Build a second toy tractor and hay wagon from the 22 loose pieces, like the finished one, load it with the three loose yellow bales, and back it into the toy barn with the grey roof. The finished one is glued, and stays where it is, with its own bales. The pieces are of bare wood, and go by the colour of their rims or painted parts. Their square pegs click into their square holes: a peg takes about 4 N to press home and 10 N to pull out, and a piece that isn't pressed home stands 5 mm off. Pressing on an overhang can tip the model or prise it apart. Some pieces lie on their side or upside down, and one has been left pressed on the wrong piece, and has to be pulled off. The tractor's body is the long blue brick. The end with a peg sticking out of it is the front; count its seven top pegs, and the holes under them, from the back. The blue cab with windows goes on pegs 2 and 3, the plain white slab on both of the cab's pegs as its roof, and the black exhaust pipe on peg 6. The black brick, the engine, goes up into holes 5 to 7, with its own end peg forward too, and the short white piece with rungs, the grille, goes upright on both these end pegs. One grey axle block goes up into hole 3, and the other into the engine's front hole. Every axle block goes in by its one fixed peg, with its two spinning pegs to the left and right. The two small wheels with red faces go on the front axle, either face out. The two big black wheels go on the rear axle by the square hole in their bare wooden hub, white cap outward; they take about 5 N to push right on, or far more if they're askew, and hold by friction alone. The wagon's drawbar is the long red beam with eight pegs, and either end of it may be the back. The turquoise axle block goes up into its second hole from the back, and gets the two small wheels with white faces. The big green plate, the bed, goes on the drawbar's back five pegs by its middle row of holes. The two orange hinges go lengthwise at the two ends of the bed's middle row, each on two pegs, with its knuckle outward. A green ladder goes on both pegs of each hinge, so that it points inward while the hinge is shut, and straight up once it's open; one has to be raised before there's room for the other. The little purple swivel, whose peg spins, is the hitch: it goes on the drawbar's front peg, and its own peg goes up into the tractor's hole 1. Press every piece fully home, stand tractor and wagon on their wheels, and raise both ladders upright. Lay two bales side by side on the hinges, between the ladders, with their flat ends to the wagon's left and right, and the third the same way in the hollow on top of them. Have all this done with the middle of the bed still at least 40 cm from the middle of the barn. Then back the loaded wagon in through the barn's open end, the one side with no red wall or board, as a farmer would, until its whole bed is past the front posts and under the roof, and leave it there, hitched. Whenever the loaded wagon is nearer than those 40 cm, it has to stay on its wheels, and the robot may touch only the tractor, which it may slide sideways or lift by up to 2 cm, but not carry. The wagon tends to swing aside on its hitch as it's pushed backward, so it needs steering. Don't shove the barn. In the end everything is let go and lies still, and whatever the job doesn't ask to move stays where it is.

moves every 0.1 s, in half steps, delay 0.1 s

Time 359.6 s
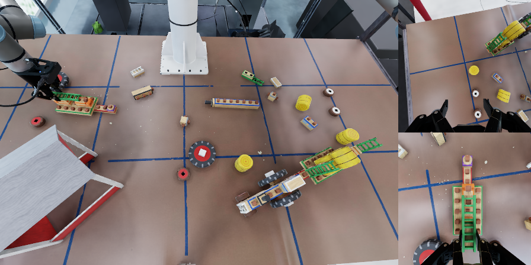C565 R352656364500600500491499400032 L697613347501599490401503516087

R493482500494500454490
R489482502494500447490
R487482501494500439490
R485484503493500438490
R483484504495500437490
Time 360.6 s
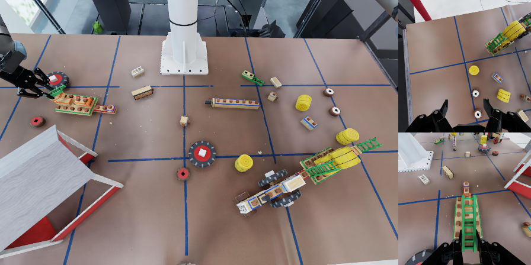C565 R349653364553585494490500401032 L697613347501599490401503516087

R488496503495498451490
R491496504497498466490
R495496503500500481514
R498496501499500491509
R500498500500500496509
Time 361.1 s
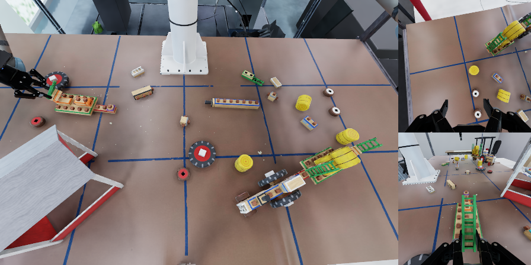C565 R347653365571570493490500400032 L697613347501599490401503516087

R499498498499500498509
hold
hold
hold
hold
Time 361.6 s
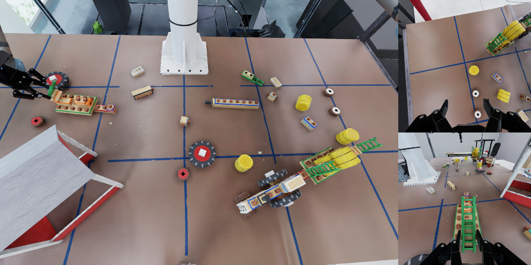C565 R347652364572569493490499400041 L697613347501599490401503516087

hold
hold
hold
hold
R498502501502500522500
R497504502506500546500
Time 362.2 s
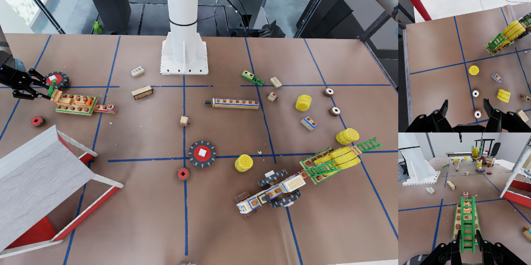C565 R347652364572569493490499400041 L697613347501599490401503516087

R495504503507500567500
R493504504508500583500
R492502505509500589500
R488502508510500593500
R487500509510498598500
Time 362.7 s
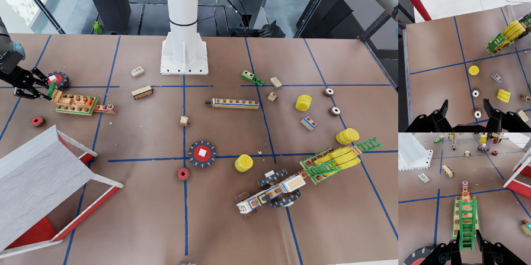C565 R347653364546589494490499401041 L697613347501599490401503516087

R485500510512498600500
R487498509509498577500
R488496510507498555500
R491494508504498533500
R494496506502498518500
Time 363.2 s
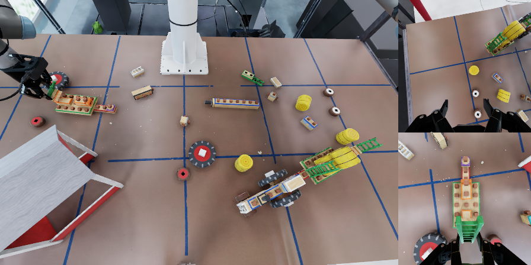C565 R346654364505600499490499400041 L697613347501599490401503516087

R498498501500500507500
hold
hold
hold
hold
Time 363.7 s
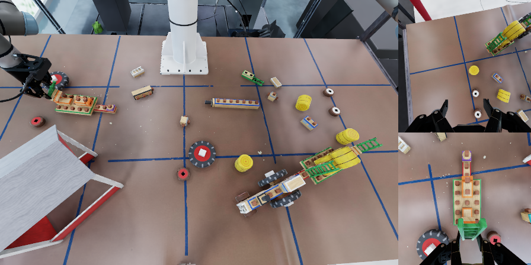C565 R345653365499600499491499400041 L697613347501599490401503516087

R502502499500500500483
R502502499500500500483
R500502500500500500483
hold
R498500501500500500492
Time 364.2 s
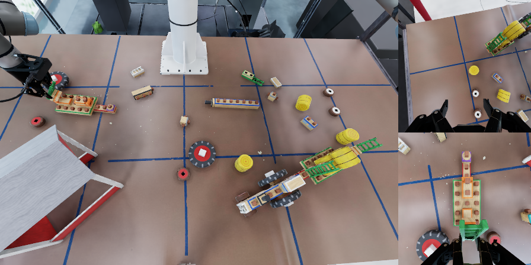C565 R345653364500600499491499400032 L697613347501599490401503516087

R498500501500500500492
R498500501500500500492
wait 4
R494498502500500486490
R489496502498500471490
R488496503497500454490
R485498503496500446490
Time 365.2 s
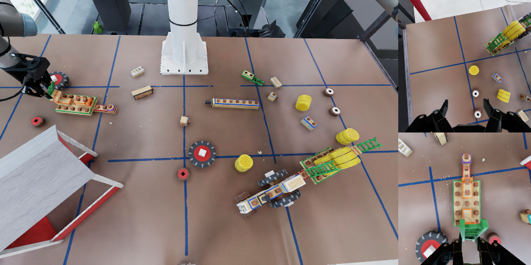C565 R345653364503600499491499400032 L697613347501599490401503516087

R485500503494500439490
R483500504493500438490
R483502504493500438490
R483502504495498437490
R485504503495498437490
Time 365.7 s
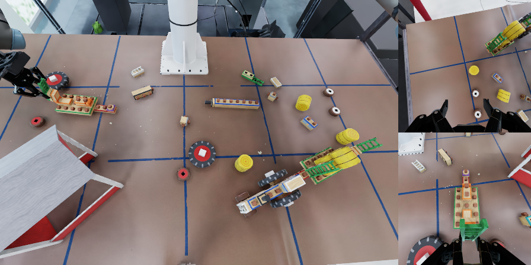C565 R343653365535594496490499401032 L697613347501599490401503516087

R486504504495498437490
R488508503495500437490
R488510503494500435490
R492510503495500451490
R494506502497500466490
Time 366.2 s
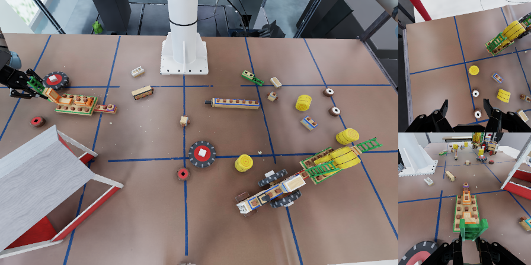C565 R341655365564577493490499400032 L697613347501599490401503516087

R498504501498500482490
R498502501499500491490
R500502500
hold
hold
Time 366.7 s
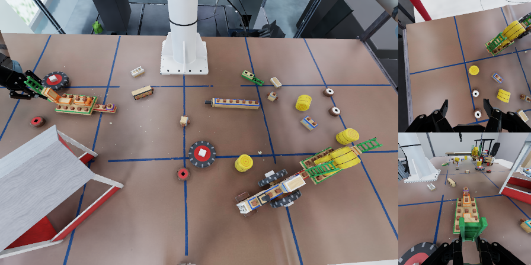C565 R341655365572569492490499400032 L697613347501599490401503516087

hold
hold
R502502499501500502519
R502502499501500502519
R502502499501500502519
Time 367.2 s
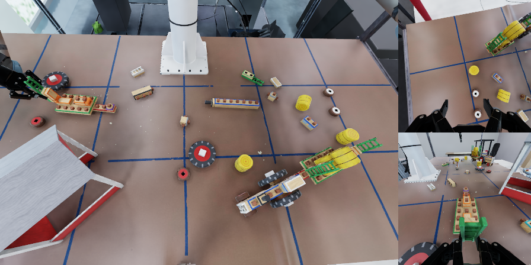C565 R341655365572569492490499400032 L697613347501599490401503516087

R502502499501500502519
R502500499500500500510
hold
hold
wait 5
R477474508 L470512519500508500468
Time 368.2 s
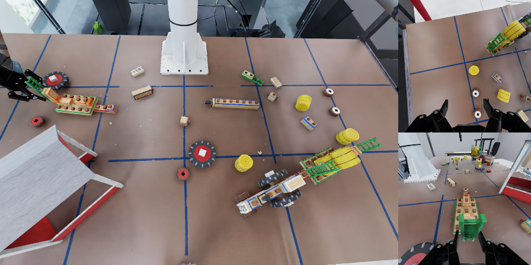C565 R341655365572569492490499401051 L697613347501599490401503516087

R454448513 L440522536502518499468
R444408546515520509500 L393538564502536499468
R440378577531540518500 L358550586502552496490
R455364607548568531500 L330560602502570496482
R469358629561588539500 L315564611502582496500
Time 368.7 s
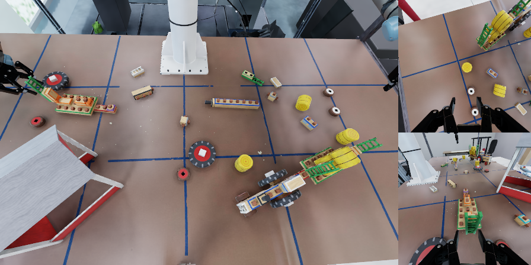C565 R335646369569572491483504401051 L686617354501600490404504528057

R486364642567604545500 L306566617502596496500
R498370646568612551500 L301566620504604495500
R514390633561608551500 L301568623505612497500
R524408620554602551500 L299568624505616497500
R529456553547598551500 L299568624505620497500
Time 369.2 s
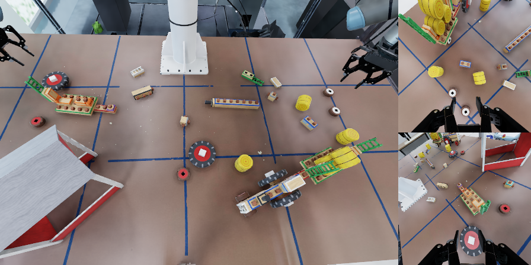C565 R333627390545589489434524429051 L658628371499600492429505570055

R531498489541594552500 L299568624505622497500
R527532431536590553500 L299566624504622495500
R523556395532588553500 L299566624504620495500
R517560385525574546500 L299566624504616495500
R513556387519562538500 L299566624505614497500
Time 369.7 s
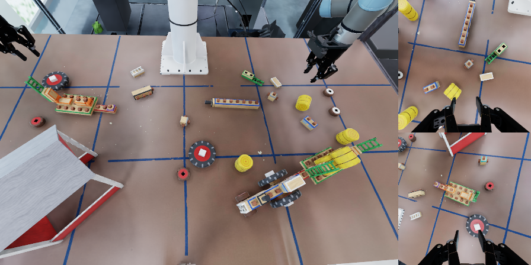C565 R337627390517598494406515469051 L631638387498600496478504598055

R508538416513542525500 L300568626505606497500
R505524445508526516500 L299568624505600497500
R504512469505514508500 L310568619503586498500
R500506486502506503500 L322568612503574498500
R500504493 L357574589502554499500
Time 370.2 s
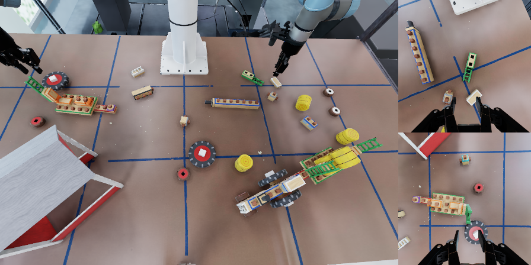C565 R339633376501600500400501495051 L598649407499600499537501593055

L391580570502538499500
L429564545500522500500
L461546528500512500500
L478528514
L490514506
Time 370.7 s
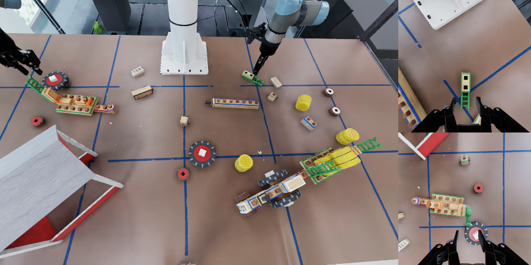C565 R339634375500600500400500496051 L583659416500600500555500584055

L495508503
L497504502
hold
hold
hold
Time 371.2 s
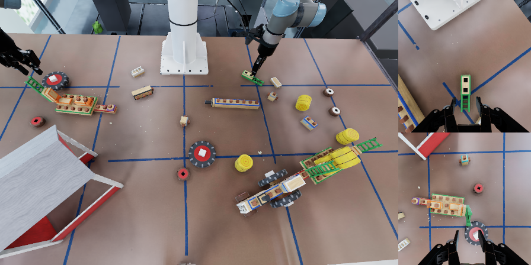C565 R339634376501600500400501496051 L582660417499600500555500583055

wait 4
L503528501502502499487
L504558500503502501487
L504576500503502501487
L504582500
L502568499500500500492
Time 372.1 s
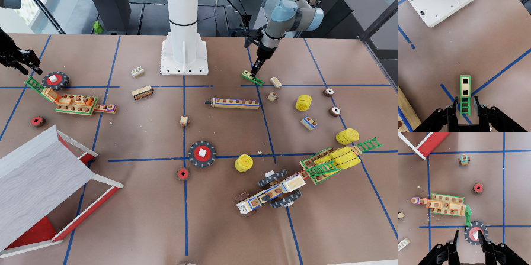C565 R338634376501600500400501496051 L582664417499600501556500583045

L502550499500500500495
L500532500500500500495
L500520500500500500495
L498510501500500500486
L500506500500500500487
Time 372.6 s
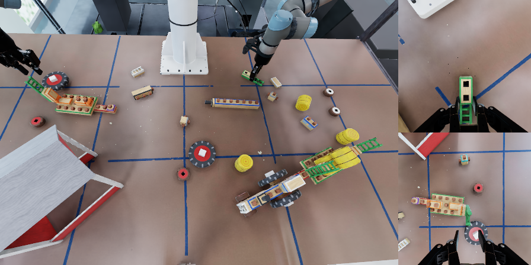C565 R338634376500600500400500496051 L582672417499600501556500583037

L500504500500500500487
L500502500500500500487
L500502500500500500492
L500502500500500500492
L500502500500500500492
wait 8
R512466500493494497500 L493468497
R522432498487490491500 L487434494
R543384496475478483500 L452396474499498513490
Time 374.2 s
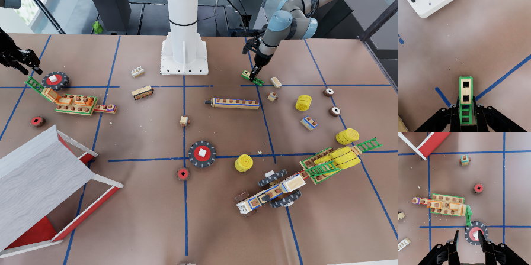C565 R339633375501600499400501495051 L582672417499600501556500583032

R561346494465468475500 L421368455499496524490
R584322491453456468500 L388356436497494540490
R605310490445448462500 L365352423496492550490
R627312487436440456500 L345350414497492562490
R646318487431436452500 L336350408494490568490
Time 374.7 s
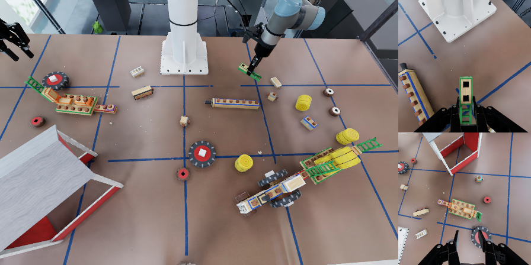C565 R349611374516597482404512476051 L570654410485599500554508584032

R662334486426432448500 L332350405494490575490
R677348487422430445500 L331350404494490580490
R687370487421428444500 L332350405495488584490
R694388487420426442500 L334350404493488585490
R698410487422426441500 L335350406494488587490
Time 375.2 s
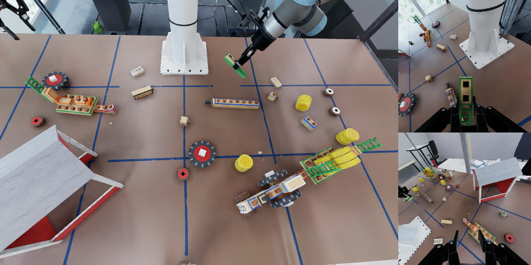C565 R374587371551576460424518438051 L544633396448586495541530586032

R704424488422426441500 L335348406494488587490
R707442489422426441500 L337348405495490584490
R712454490422426441500 L338348407494490583490
R717470489422428441500 L338350407496490579490
R724480490420428442500 L341350407495490574490
